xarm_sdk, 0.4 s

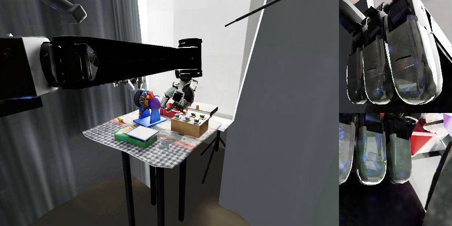R 482 -47 108, -20 91 -36, -70 12 71, 35, tips 52 103 66, 58 47 74, 21 78 1, 33 77 -15, 45 76 -30. L 520 178 162, -16 -81 -56, 98 -18 -2, 27, tips 30 -106 68, 31 -58 75, 12 -85 1, 27 -83 -11, 43 -81 -24. Camera -200 -564 416, 75 55 -37, 59 -81 0
right.set_servo_cartesian([482.2, -47.0, 108.3, 117.1, 37.6, -150.1])
right.set_gripper_position(307)
right.move_thumb(52.1, 103.0, 66.2)
right.move_index(58.2, 46.6, 73.5)
right.move_middle(21.4, 78.4, 1.3)
right.move_ring(33.1, 76.6, -14.6)
right.move_little(45.5, 76.0, -30.3)
left.set_servo_cartesian([519.7, 178.0, 161.6, -177.8, 56.2, 81.4])
left.set_gripper_position(229)
left.move_thumb(30.0, -105.9, 67.7)
left.move_index(31.0, -57.8, 75.1)
left.move_middle(11.7, -84.8, 1.1)
left.move_ring(27.5, -83.1, -11.3)
left.move_little(43.3, -81.2, -23.8)

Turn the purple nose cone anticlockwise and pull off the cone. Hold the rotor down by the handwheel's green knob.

right.set_servo_cartesian([483.0, -31.5, 108.7, 116.7, 37.8, -149.8])
right.set_gripper_position(0)
right.move_thumb(52.3, 97.7, 65.1)
right.move_index(58.0, 50.9, 72.0)
left.set_servo_cartesian([557.0, 152.4, 112.0, -159.6, 53.4, 96.7])
left.set_gripper_position(282)
left.move_thumb(30.0, -105.2, 67.5)
left.move_index(30.9, -58.6, 74.9)
